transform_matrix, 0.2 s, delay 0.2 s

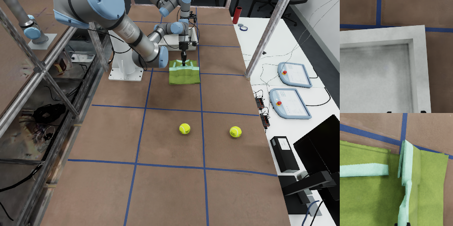R 466 17 68, 7 -49 -87, 12 -86 50, 12. L 457 330 132, 0 0 -100, 3 -100 0, 41. Camera 409 -1133 994, -3 58 -82, 100 5 1
right matrix: 0.990 0.125 0.070 0.466 0.143 -0.858 -0.493 0.017 -0.001 0.498 -0.867 0.068; gripper: 0.012
left matrix: 1.000 0.030 0.002 0.457 0.030 -1.000 0.001 0.330 0.002 0.000 -1.000 0.132; gripper: 0.041

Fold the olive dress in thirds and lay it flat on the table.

right matrix: 0.990 0.125 0.072 0.464 0.144 -0.857 -0.494 0.018 0.000 0.499 -0.867 0.067; gripper: 0.000
left matrix: 1.000 0.030 0.002 0.457 0.030 -1.000 0.001 0.330 0.002 -0.001 -1.000 0.132; gripper: 0.042
